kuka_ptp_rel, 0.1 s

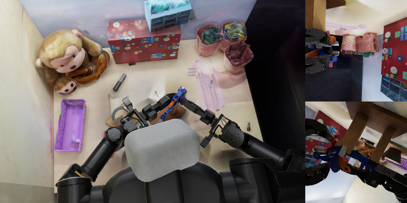R joints -5 -56 50 -94 77 8 -36, 421 -151 144, 68 73 -1, -33 32 89, 51. L joints -12 20 -41 -82 106 21 -14, 447 -105 145, 54 -84 -2, 2 -2 100, 20. Camera 6 15 1266, 35 -2 -93, -10 -99 -2

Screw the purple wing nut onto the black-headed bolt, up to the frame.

R: PTP_REL {A1 -0.01, A2 -0.09, A3 -0.04, A4 0.09, A5 -0.14, A6 0.03, A7 0.12}
R: GRIP(52.1)
L: GRIP(0.0)
